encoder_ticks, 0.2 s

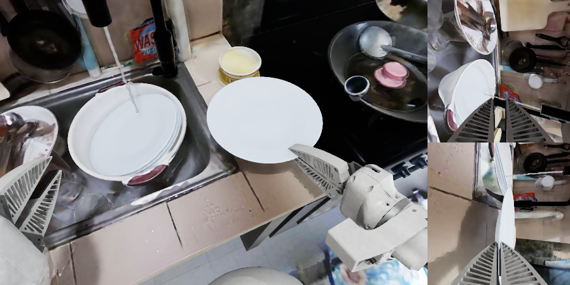R joints -84 -58 -28 -141 -59 -42 6, 470 -159 83, 92 20 -34, 33 6 94, 3. L joints 84 27 -13 -145 -124 -6 44, 528 247 179, 89 -19 -41, 41 -1 91, 19. Base. Camera 310 65 497, 49 -17 -86, -34 -94 -1
1096,1393,1733,443,1380,1566,2117,3,3003,2353,1894,401,642,1976,2546,19,0,0,2048

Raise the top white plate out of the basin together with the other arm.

1101,1399,1727,457,1383,1573,2110,0,3003,2353,1894,401,642,1976,2546,21,0,0,2048
